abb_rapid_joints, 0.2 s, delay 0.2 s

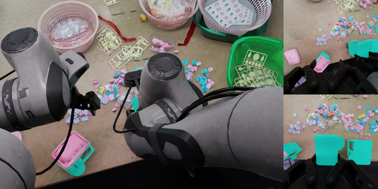R joints -18 -10 50 -157 20 154 14, 360 -108 111, 6 5 -100, -1 -100 -5, 75. L joints 43 -16 -69 -141 -28 131 7, 408 87 180, -5 -11 -99, -22 -97 12, 88. Camera 67 -2 955, 41 -12 -90, -27 -96 0
T_ROB_R: MoveAbsJ [-18.5,-10.0,49.9,-157.4,19.7,153.7,13.9], vmax, fine, tool0;
T_ROB_R: g_MoveTo 74.7;
T_ROB_L: MoveAbsJ [43.4,-15.7,-68.8,-140.8,-28.5,131.0,7.1], vmax, fine, tool0;
T_ROB_L: g_MoveTo 87.9;

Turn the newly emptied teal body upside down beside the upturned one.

T_ROB_R: MoveAbsJ [-24.1,-2.4,53.4,-156.5,5.4,154.9,23.6], vmax, fine, tool0;
T_ROB_R: g_MoveTo 34.8;
T_ROB_L: MoveAbsJ [33.8,-22.1,-62.6,-149.8,-28.1,135.6,26.5], vmax, fine, tool0;
T_ROB_L: g_MoveTo 88.1;
